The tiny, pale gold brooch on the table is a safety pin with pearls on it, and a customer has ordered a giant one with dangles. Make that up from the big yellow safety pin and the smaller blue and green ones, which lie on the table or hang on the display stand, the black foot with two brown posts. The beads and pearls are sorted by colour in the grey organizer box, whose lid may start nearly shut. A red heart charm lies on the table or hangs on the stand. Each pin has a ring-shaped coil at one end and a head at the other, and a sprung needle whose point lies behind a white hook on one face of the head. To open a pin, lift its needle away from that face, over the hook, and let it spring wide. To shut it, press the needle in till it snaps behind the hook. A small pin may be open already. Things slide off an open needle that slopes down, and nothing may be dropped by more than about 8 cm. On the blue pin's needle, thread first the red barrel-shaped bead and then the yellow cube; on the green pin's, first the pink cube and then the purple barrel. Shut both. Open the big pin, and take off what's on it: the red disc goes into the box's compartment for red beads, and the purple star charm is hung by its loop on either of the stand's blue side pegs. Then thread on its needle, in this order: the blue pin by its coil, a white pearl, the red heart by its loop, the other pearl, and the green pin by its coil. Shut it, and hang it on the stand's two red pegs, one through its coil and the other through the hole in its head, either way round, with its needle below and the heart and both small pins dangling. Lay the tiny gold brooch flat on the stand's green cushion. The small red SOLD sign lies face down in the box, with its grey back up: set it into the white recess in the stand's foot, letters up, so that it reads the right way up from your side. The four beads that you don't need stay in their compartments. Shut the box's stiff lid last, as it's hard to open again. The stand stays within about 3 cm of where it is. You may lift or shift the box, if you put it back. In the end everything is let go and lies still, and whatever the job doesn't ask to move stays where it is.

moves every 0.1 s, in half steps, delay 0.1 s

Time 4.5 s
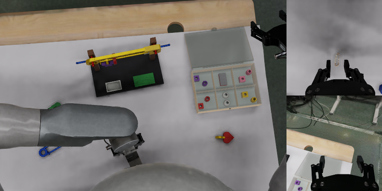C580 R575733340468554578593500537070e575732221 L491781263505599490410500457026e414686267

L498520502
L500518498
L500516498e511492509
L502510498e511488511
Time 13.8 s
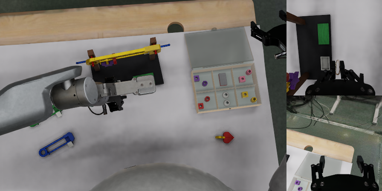C580 R575733340468554578593500537070e575732221 L488768300532593516517511402009e399677259

L540518522495502512492
L530516519495500510492
L528516517495500510492
L528514517495500510492e555490534
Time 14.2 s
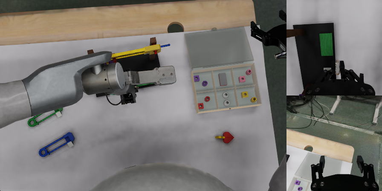C580 R575733340468554578593500537070e575732221 L495773305523597512515509402009e412679269

L523512510495500508492e549484529
L515508516499502508492
L513506513
L511506509498500504492
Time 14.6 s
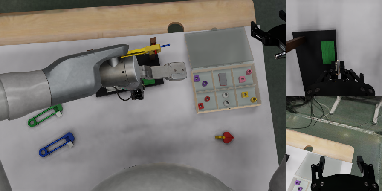C580 R575733340468554578593500537070e575732221 L499776307518598509515507401009e421678274

L509506507497500506492
L509506507e529484515
L509504507498500504492e529482513
L505500511
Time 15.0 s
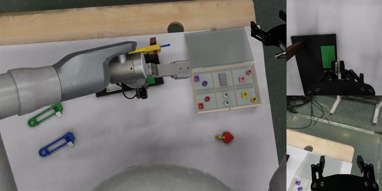C580 R575733340468554578593500537070e575732221 L501778308515599507515505401009e426677276

L506500505
hold
hold
hold
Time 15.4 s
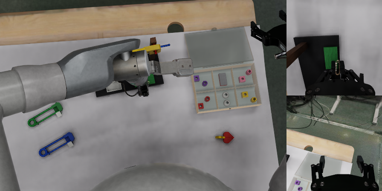C580 R575733340468554578593500537070e575732221 L502778309514599507514505401009e429676277

hold
L497510506
L495518510500502502492
L493520511
L495514508
L495512508
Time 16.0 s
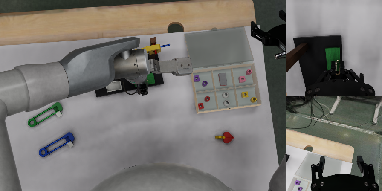C580 R575733340468554578593500537070e575732221 L501781311513599507514505401009e430676277

L497512506e514494505
L499512506e514494505
L497508510
L499508508
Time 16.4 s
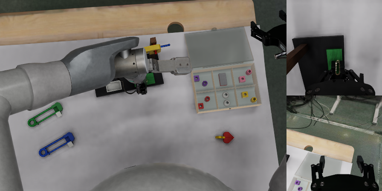C580 R575733340468554578593500537070e575732221 L500783312513599507514505401009e432676278

L500506504500500502514
L500504500498500502508
L500502500500500500506
hold
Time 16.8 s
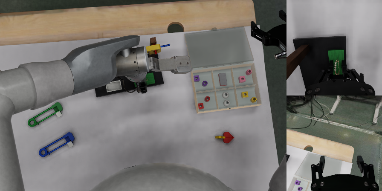C580 R575733340468554578593500537070e575732221 L500784313513599506514505401017e433676278

hold
hold
hold
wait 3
L487466493500498500493
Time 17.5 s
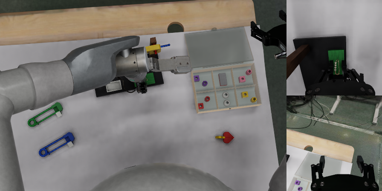C580 R575733340468554578593500537070e575732221 L500784313513599507514505401017e432676278

L474432483500498500493
L460444476500494500495
L447476469500490500500
L440498456496488500500
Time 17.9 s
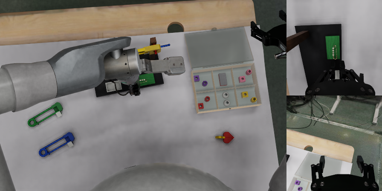C580 R575733340468554578593500537070e575732221 L494776309512599507517505402011e424672276

L463498470498492498500
L465498470498492498500e465484484
L454498461498490500500e460478480
L436498459498490502500
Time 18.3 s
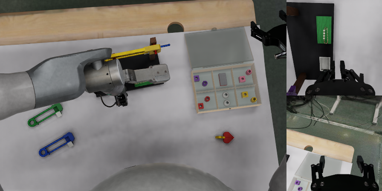C580 R575733340468554578593500537070e575732221 L485776301513599506524503403011e414671271

L461498472498492500500
L461498472498492500500
L452500461498490500500
L438502454498488502500e453480465
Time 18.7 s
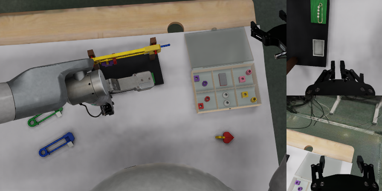C580 R575733340468554578593500537070e575732221 L475776295512599507529503404011e406669266

L459502466498492502500e474478481
L460496474498494500500
L451496465498490500500
L438500456498488502500
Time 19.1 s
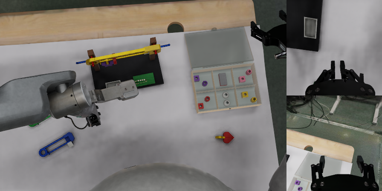C580 R575733340468554578593500537070e575732221 L466776287511599506536501407011e398667260

L461500470498492500500
L461498472500492500500
L451498465500490500500
L444500458498488500500
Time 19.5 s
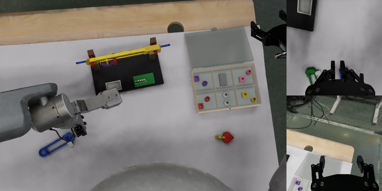C580 R575733340468554578593500537070e575732221 L456776280510599506542501409011e391666252

L462498474498492500500
L470498477498494500500
L470498479500494500500
L472498477498494500500
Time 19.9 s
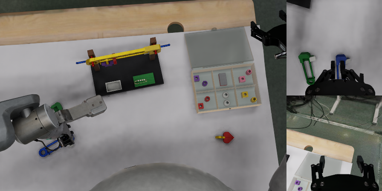C580 R575733340468554578593500537070e575732221 L448777274510599505547500412011e385665243

L478498484
L483498488500496500500e485508466
L487498491e487512467
L491500489
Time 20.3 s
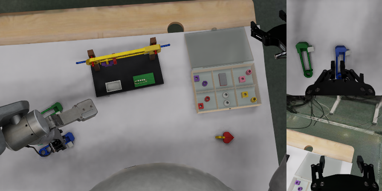C580 R575733340468554578593500537070e575732221 L444777271509599505549500413011e382665237

L491500489498498498500
L491498491
L491498493500498500500
L492498495
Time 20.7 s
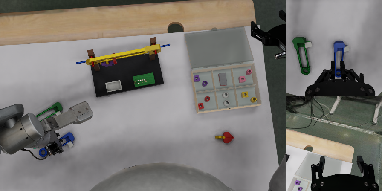C580 R575733340468554578593500537070e575732221 L442777269510599504550499414011e381665233

L496498498
hold
hold
hold
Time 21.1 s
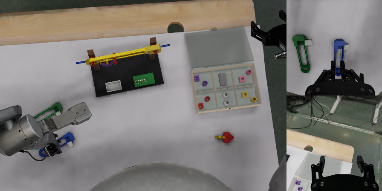C580 R575733340468554578593500537070e575732221 L441777269510599505551499414011e380665232

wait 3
L496516500
L492532501502500498500
L490526497
L496524496
L502526500e504522502
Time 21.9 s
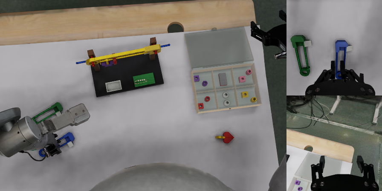C580 R575733340468554578593500537070e575732221 L440781269511599506551500414011e381666232

L502526500e504524502
L502522498
L502516500
L502512502
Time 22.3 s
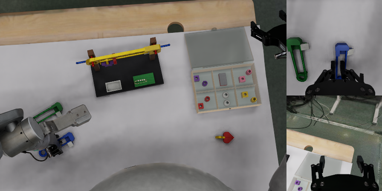C580 R575733340468554578593500537070e575732221 L440785269510599505551499414011e381670233

L502512502
L502512502
L504512502
L502510502
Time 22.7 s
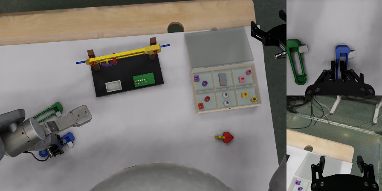C580 R575733340468554578593500537070e575732221 L440787269510599505551499414011e382671234

L502506502
L502502502500500500489
L502502502500500500490
Le499506494
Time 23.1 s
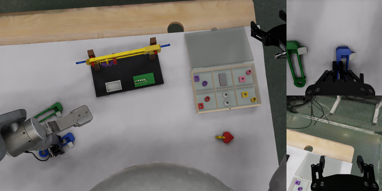C580 R575733340468554578593500537070e575732221 L440788269510599505551499414005e382671235

Le499506492
hold
hold
hold
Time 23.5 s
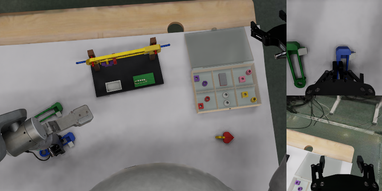C580 R575733340468554578593500537070e575732221 L441788270511599505551499414004e382672234

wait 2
R496500500500498496500e504500498
R484502502503490486500e519496492
R466508501509480475500e540492482
R444516496512472465500e559486470
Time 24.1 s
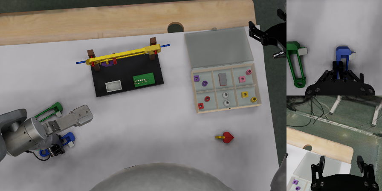C580 R573733340468555578591493542070e578731220 L441788270511599505551499414004e382672234

R419530484512462459500e574478465
R393544465514452461500e584468462
R371560441514446465500e591458459
R356578407509444473500e592448461
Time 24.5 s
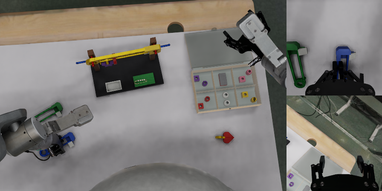C580 R555738337462555574570465562070e592726214 L441788270511599505551499414005e382672234

R352588371506442482500e592440465
R361594337499442492500e587432471
R378592313490448501500e579430478
R403578305485456507500e570430485
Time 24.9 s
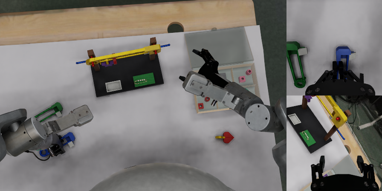C580 R526754311440556558538457582070e610715208 L441788270511599505551499414005e382672234

R428562312483464510500e559434492
R452546334481474510500e547442497
R471530370483482508500e532456499
R486516420489490507500e518472500
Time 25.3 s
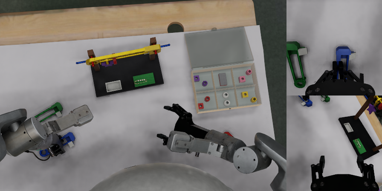C580 R512764277425556537521468592070e620703206 L441788270511599505551499414005e382672234

R495506465496496502500e508488499
R501502490
hold
hold
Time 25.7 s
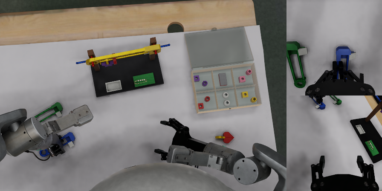C580 R511766270423555533519471594070e622700206 L441788270511599505551499414005e382672234

hold
hold
R502506502500500500460 L504470500500498498497
R501512506498502500460 L510442501
R503514506498502500460 L515438508502498496497
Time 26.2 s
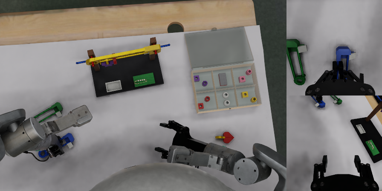C580 R511766270424556533519471594049e622700206 L441785269510599505551499414005e382671233

R501510506500502502460 L541458514501492488497
R501510506500500502472 L563474516498486484497
R499512506500502500488 L575478517498486482496
R499508506 L549486511499492488496
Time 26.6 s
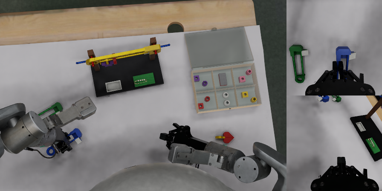C580 R512769271424556533520472594000e622701206 L449778271518598505557493418005e381670232

R496506504 L547490509499492488496
R493506505 L563490510498486484496
R489508505 L577488514498486482496
R493506505 L549492509499492488496
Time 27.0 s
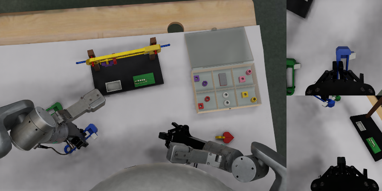C580 R511770272424556534520472594000e621703206 L461776273528596506564486424005e383673236

R492504503 L549490509499492488496
R488502503 L563488512498486484496
R486502503 L577486514498486480496
R490500503 L550492507499492488496
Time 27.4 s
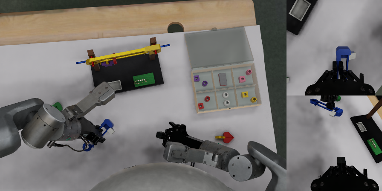C580 R509771272424556534520472594000e619705206 L472774276537593507568478430005e385676240

R490500501 L548492507499490488496
R488500501500498500500 L565488513498486484496
R486500501 L571486511496486481496
R492500503 L550490507497492488496
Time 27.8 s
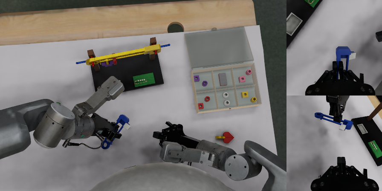C580 R507771272424556533520472594000e618706207 L483772278546588510572470437005e388679243

R492500501 L540494506499494490496
R492500501 L540492506499492490496
R492500501 L538492504499492492496
R494500501 L532492503499494492496
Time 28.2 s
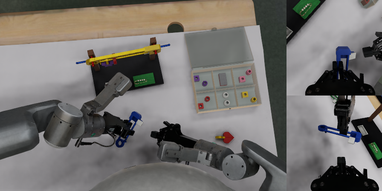C580 R506771272424556533520472594000e617707207 L491771279551585512573464442005e390682246

R494500501 L528492503499496492496
R496500502 L522494504499498494496
R496500502 L518494502
L518494502500498496496
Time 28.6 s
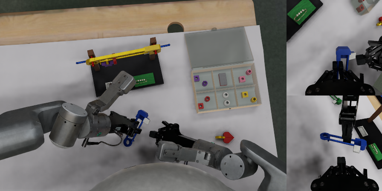C580 R505771273424556533520472594000e616708207 L496770280554583512573461444005e392684247

R496502500 L518494502500496496496
L516494502
L516494502500498496496
L510496501
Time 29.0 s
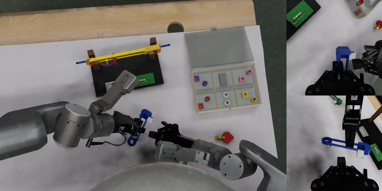C580 R504771272424555533520472594000e616708207 L498770280556582514574459446005e393685248

L504498498
L504496500
L504496500
L504496500
L504496500
L502496500
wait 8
R487504505504498500500
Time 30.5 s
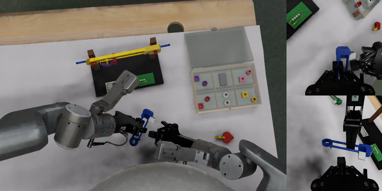C580 R504771272424556533520472594000e616709207 L499770280556581514573458446005e393685248

R479508510
R477508510504500500500
R485504509
R485498505504500500500
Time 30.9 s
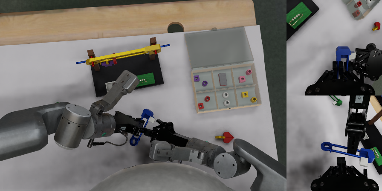C580 R501772274424555534519469593000e613712208 L499770280556581514573458446005e393685248

R485492505
R486486501
R486478501
R486480499
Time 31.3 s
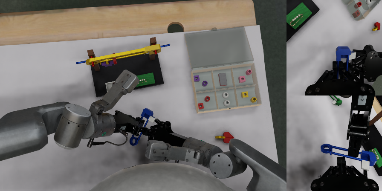C580 R500773274425556535519468593000e612713208 L499769281556581514573459446005e393685248

R486482499
R488486499
R490486499
R492486499
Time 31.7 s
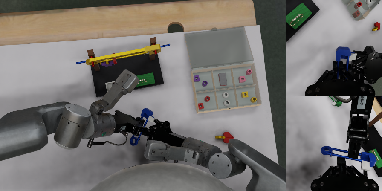C580 R499772274425556535519468593000e612713208 L499769281556581514573459446005e393685248

R492486499
R492486499
R492488499
R492488499
R492490499
R492490499
R492490499
R492490499
R492490499
R494490499
R496494500
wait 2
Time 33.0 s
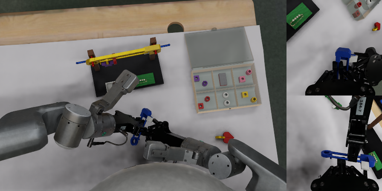C580 R498770274424555534519468593000e612713208 L499769281556581514573459446005e393685248

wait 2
R506500501
R512500499
R537490494496504504514 L506498503504494496496
R558478488491510509514 L510496505509486495496
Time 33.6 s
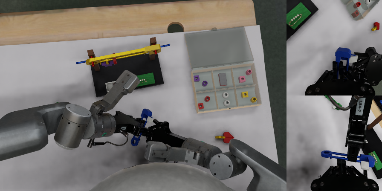C580 R499769274423554534520468593001e613711207 L500769280557581515573458446005e393685247

R566480486484516515512 L510496503511484495496
R571498491476520516500 L512492499513484493496
R569502495476520518500 L512492501513484493496
R563504494478520516500 L512494499511484495496
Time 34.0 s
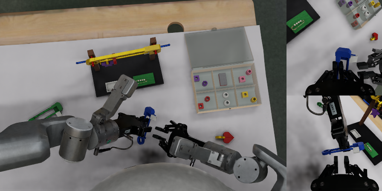C580 R509762273419545538534483593014e620702203 L502768282558576528577459452005e392688245

R545514492485512507500 L506496501506490497496
R535514493485512509500 L510494499507492495496
R534508497478518516500 L510492505511486493496
R531512495476522518500 L514492501511484493496
